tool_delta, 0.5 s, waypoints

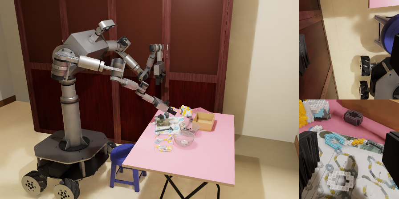R 165 762 1836, 80 55 23, 28 0 -96, 58. L 80 660 2230, 1 100 0, -36 0 -93, 72. Camera 859, 0 34 94, 100 0 0

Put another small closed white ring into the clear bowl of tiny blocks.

R463488524500500500501 L500500500500500500499
